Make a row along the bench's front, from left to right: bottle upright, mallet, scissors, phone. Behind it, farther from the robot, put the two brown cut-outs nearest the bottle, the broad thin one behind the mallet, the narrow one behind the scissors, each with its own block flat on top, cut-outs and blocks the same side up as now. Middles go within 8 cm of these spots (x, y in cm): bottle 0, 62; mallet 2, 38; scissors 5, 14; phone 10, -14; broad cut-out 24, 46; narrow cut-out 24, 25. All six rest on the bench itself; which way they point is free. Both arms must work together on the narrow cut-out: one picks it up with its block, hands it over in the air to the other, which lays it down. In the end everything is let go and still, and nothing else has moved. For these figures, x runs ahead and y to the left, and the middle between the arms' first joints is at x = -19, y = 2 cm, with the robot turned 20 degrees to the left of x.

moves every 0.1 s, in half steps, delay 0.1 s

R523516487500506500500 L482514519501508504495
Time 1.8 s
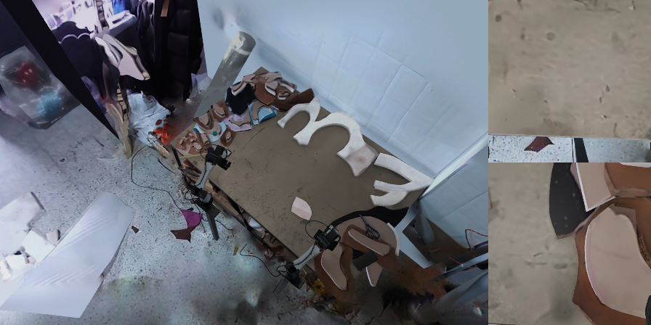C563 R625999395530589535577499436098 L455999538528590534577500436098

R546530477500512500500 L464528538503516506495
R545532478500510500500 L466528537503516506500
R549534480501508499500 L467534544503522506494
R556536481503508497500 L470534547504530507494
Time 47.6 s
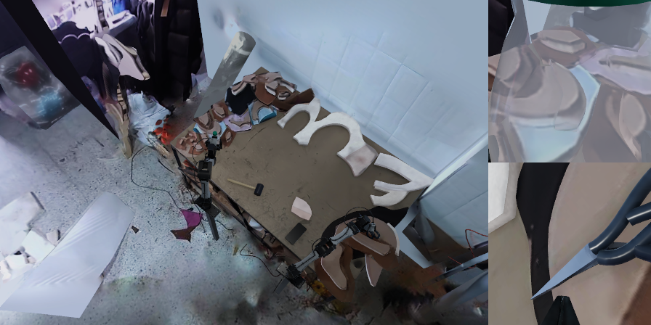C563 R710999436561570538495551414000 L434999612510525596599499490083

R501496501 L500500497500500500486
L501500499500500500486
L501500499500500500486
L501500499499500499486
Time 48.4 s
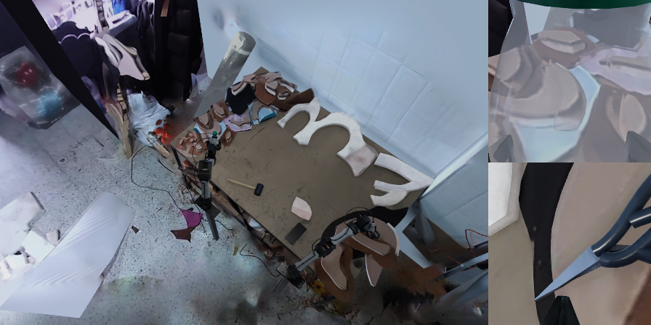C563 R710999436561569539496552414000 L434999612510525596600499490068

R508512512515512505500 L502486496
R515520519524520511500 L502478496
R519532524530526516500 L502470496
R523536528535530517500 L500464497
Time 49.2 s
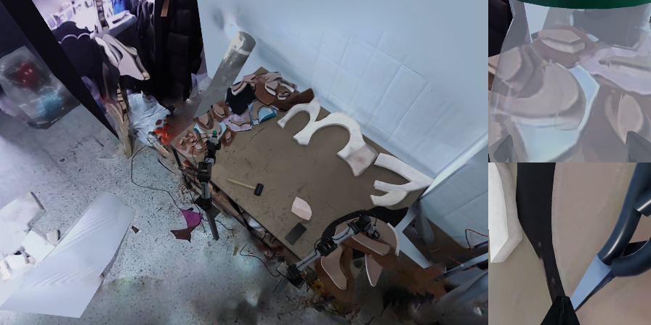C563 R716999440563566541472568433000 L434999611510528596600499490068

R523520531540532515500 L501456499
R521526532539532516500 L501458499
R520532533537530517500 L501458499
R514534530528524515500 L501458499
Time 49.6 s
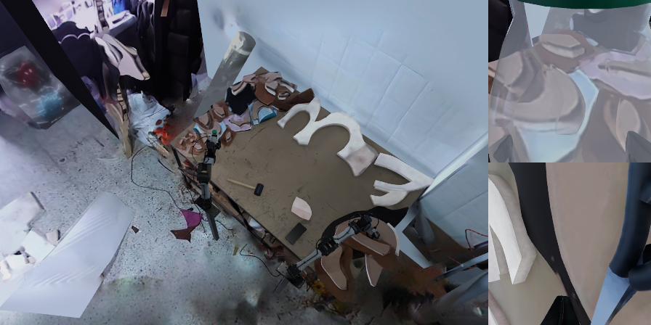C563 R721999443565563543457577453000 L434999611510528596600499490068

R509534524519518512500 L501460499
R504532516512512510500 L501462499
R499526511507508507500 L501466499
R500522508503504506500 L500466500
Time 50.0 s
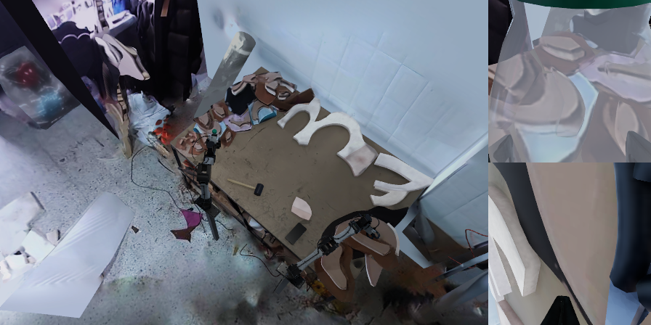C563 R723999446565561544449579465000 L434999611510528596600499490068

R500522508 L500466500507502499490
R498524507497502503500 L500464500507502499490
R494532505494500505500 L503462500507502499490
R494532505494500505500 L503462500507502499490
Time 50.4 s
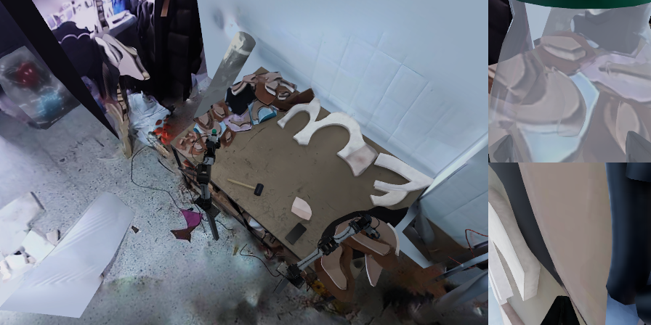C563 R724999446566561544448579468000 L433999611509528595600499491068

R494526505494500505500 L506462500507502499490
R491522502494500505500 L506466500507502499490
R490518504494500505500 L504468499507502499490
R489518502494500505500 L506470500507502499490
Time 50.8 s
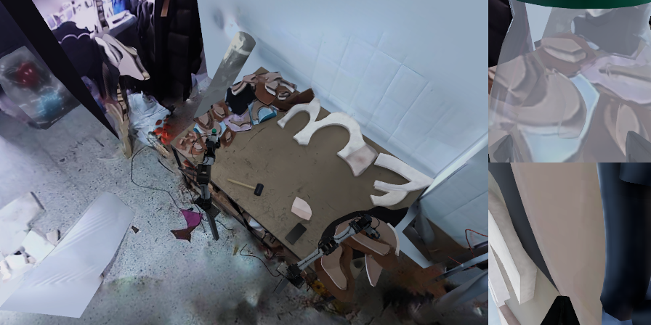C563 R725999447566561544448579468000 L433999611509528596600499491068

R490516501496500504500 L506470500506502497490
R490518501496500504500 L506470500507502499490
R489520502496500504500 L506470500507502499490
R491516502496500504500 L506470500507502499490
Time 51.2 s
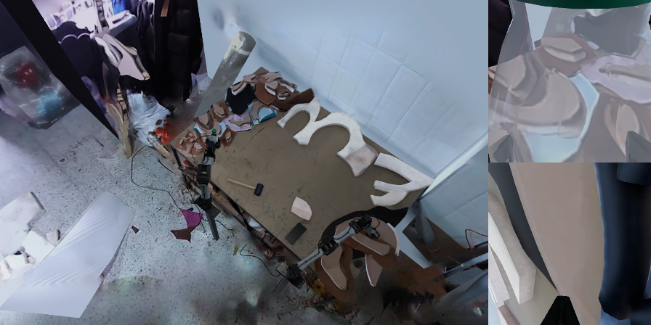C563 R724999447565562544448579468000 L433999611509528595600499491068

R491516502496500504500 L506470500507502499490
R491512502 L506470500507502499490
R491512502 L506470500507502499490
R491514502 L506470500507502499490
R491512502 L506472500507502499490
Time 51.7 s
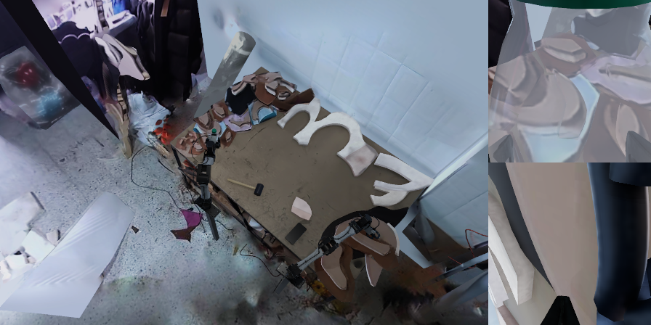C563 R724999447565562544447579468000 L433999611509528596600499491068

R491512502 L506478500
R491512502 L503488500
R490512504 L503498500
R491512502
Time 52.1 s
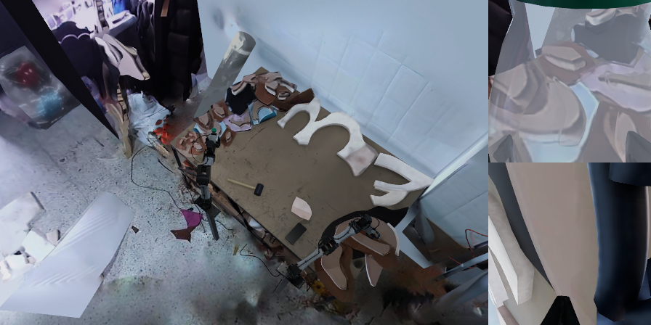C563 R724999447565562544447578468000 L433999611509525596600499491068

R491514502
R491512502
R491512502
R491512502 L503498500
R491512502
R491512502
R491512502
R494510503
R496508501
R499506499
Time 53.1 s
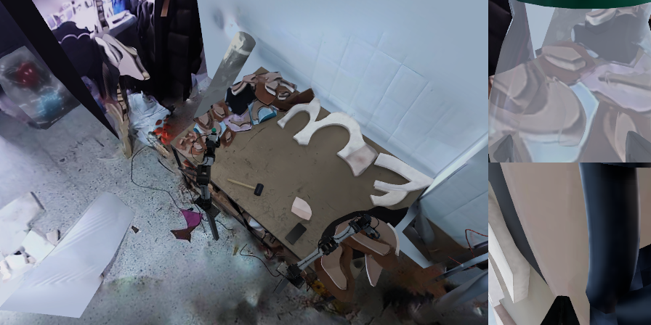C563 R723999447564563544446578467000 L433999611509525596600499491068

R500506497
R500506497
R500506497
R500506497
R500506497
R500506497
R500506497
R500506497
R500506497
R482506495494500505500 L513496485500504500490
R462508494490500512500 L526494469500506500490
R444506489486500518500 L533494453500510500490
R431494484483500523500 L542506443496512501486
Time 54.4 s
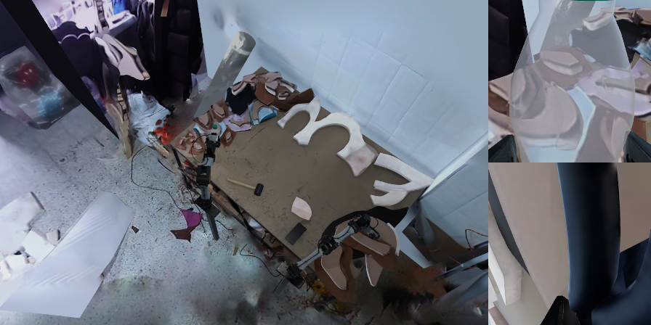C563 R722999447563565542445576465000 L434999609511522597599499489061

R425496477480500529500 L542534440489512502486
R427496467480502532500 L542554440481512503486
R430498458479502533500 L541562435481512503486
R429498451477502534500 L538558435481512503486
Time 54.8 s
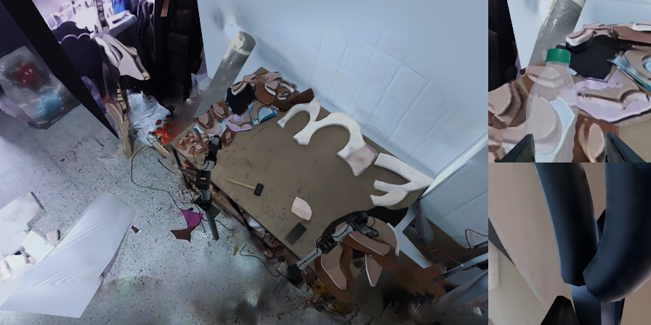C563 R713999447556574538438568460000 L441999601517517597598499483041

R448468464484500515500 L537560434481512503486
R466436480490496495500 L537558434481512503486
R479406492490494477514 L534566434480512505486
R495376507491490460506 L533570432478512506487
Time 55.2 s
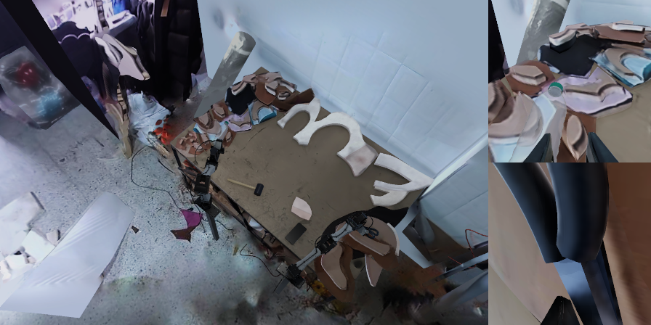C563 R706999442550581532434559454001 L448999592524516596597499476019

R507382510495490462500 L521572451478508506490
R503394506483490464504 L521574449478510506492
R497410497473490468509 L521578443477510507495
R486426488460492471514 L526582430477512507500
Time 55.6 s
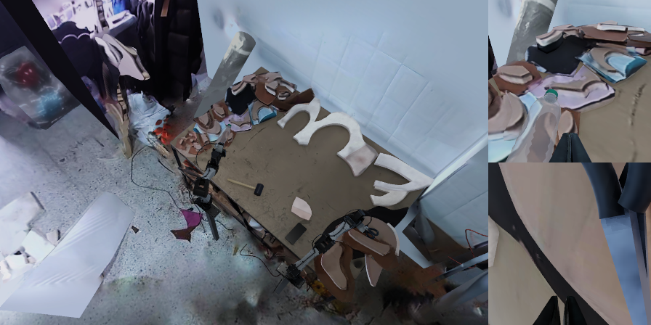C563 R705999445559575530445564447009 L452999585529515595596499471001

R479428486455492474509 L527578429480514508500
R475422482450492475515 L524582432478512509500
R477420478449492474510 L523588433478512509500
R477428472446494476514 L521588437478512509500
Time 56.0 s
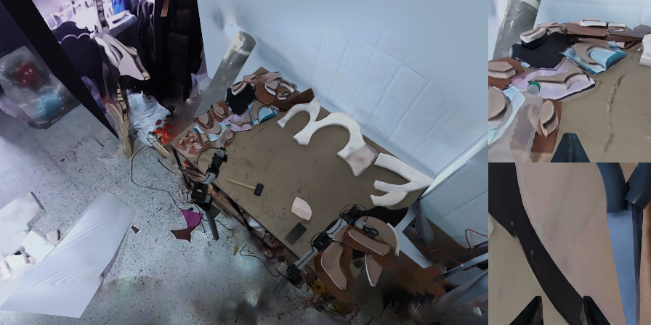C563 R701999446564575517454556431027 L456999575536515592593499464000

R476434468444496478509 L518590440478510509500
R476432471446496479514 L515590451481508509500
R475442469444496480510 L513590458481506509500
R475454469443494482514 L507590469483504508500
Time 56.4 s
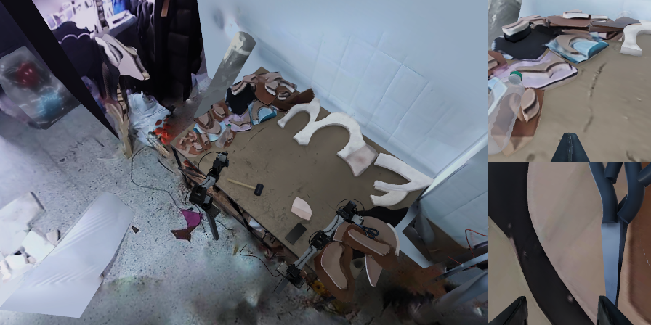C563 R697999445571571502462540417044 L460999567541517589591499458000

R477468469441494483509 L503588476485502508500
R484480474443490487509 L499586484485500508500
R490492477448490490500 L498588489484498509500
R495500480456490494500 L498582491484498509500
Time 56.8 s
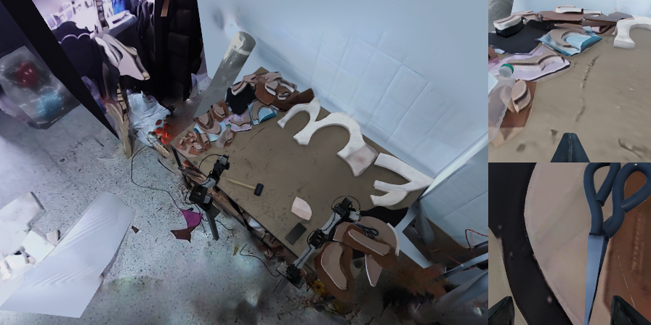C563 R693999444576564490469521407058 L462999565544517588590499456000

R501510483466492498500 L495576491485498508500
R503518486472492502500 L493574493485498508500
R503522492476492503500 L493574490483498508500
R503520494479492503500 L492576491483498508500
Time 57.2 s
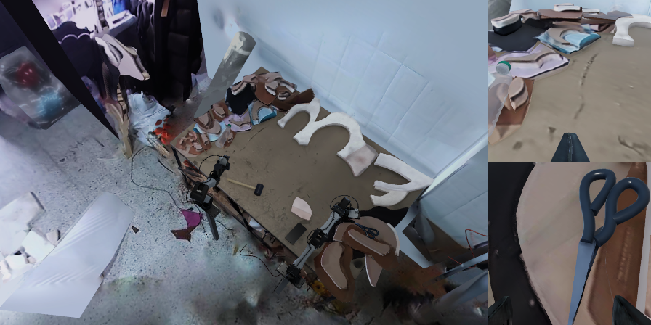C563 R693999443577562484475508404060 L462999565544516588590499456000

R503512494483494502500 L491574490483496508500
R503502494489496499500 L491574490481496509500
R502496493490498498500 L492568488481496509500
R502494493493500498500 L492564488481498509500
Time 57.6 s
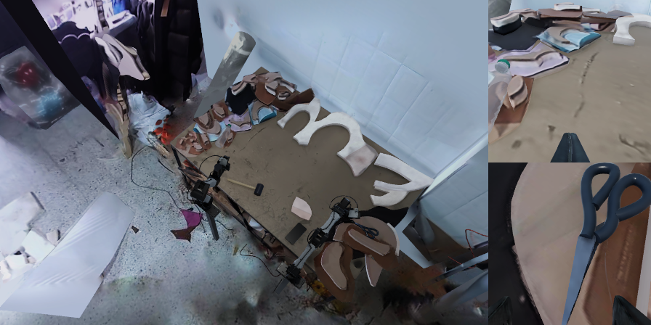C563 R693999443577562483478501402060 L463999565544516588590499456000

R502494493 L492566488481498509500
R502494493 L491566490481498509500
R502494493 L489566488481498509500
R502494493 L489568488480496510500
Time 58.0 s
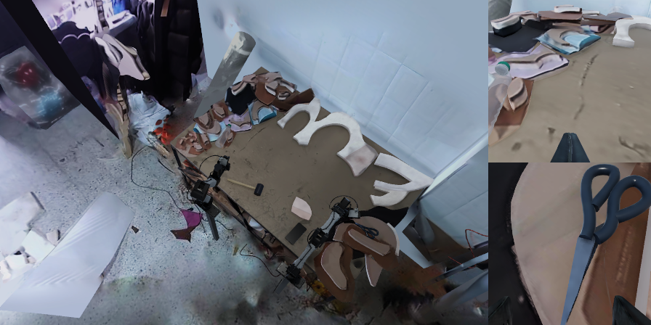C563 R693999443577562483479500402060 L463999565544515588590499455000

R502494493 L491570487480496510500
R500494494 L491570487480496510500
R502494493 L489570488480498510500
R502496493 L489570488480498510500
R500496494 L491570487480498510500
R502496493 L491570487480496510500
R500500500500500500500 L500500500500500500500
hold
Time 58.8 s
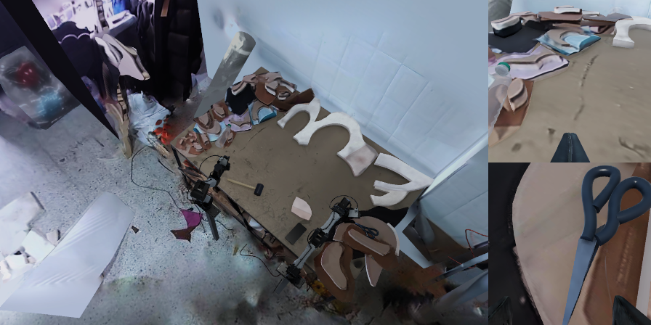C563 R693999443577562483479501402060 L463999565544515588590499455000

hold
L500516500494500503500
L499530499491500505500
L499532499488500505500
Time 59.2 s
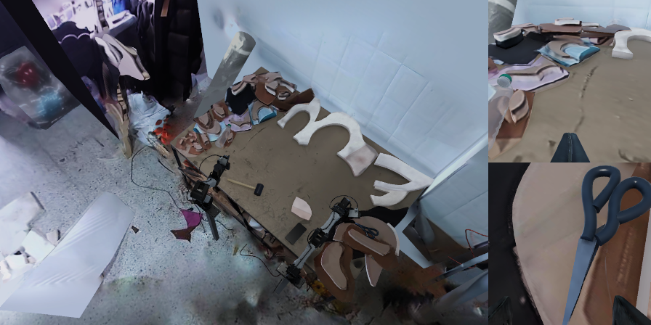C563 R693999443577562483479501402060 L463999565544510589590499455000

L499532499488500505500
L495532521480498510516
L492530542468498516516
L486532567455496522533
L479552578442496528522
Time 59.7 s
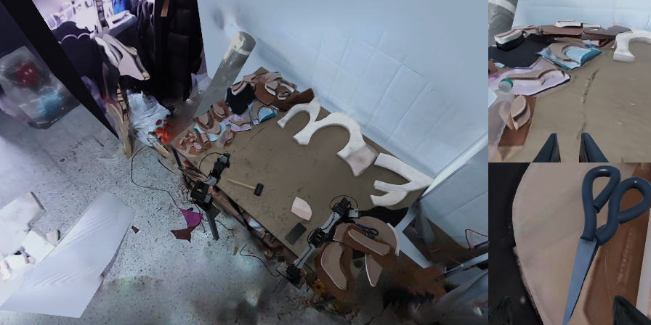C563 R693999443577562483479501402060 L463999570544511589590499456020

L484582547444498527512
L483602540435500530521
L480606540429500532521
L481590536441500527512
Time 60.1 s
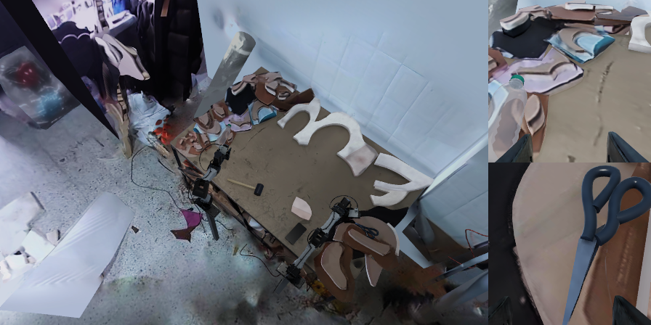C563 R693999443577562483479501402060 L461999582540528587591499458051

L477582537441500527520
L474592534435500527519
L465596554428498531524
L458598555425498530515
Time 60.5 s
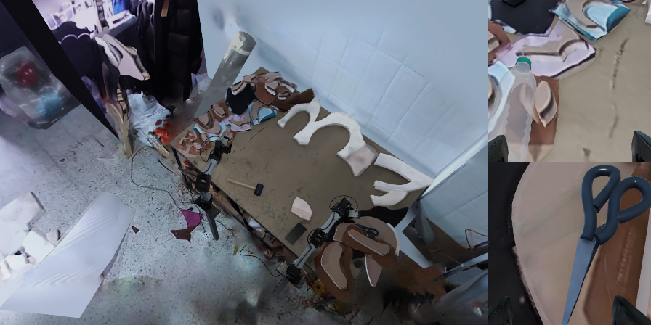C563 R693999443577562483479500402060 L459999594536546581592500460078

L450616540423498532516
L448628526421500532508
L458624498431500525500
L457624488435502521500
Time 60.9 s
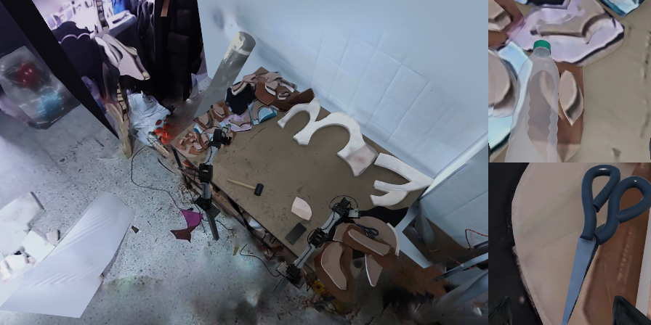C563 R693999443577562483479500402060 L454999609528566570593502462097

L457616480440502520500
L458606490447502519500
L461600487450500516500
L469592472455500513500
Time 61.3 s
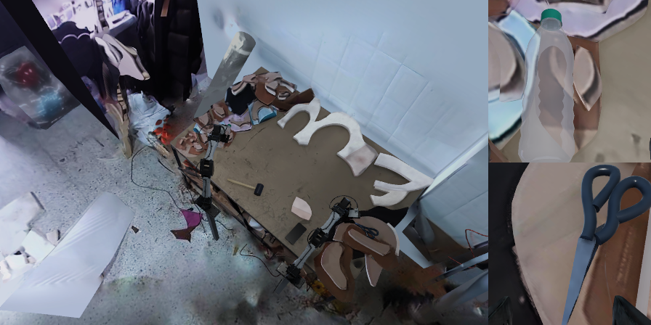C563 R693999443577562483479500402060 L449999614523578559592502462097

L473586470460500512500
L473580470461500511500
L473576479464500511500
L473578479464500511500
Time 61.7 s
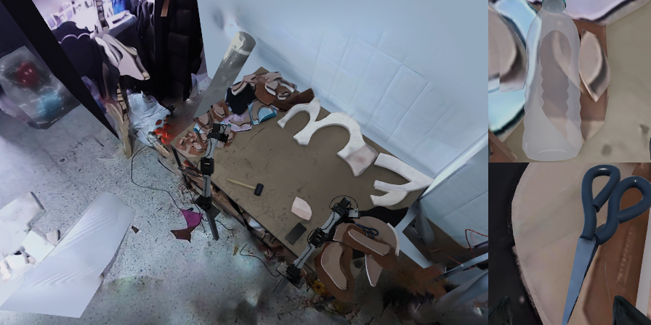C563 R693999443577562483479500402060 L447999615521583552592501461097

L473580476464500511500
L474580475464500511500
L474578475466498510500
L476572471468498510500
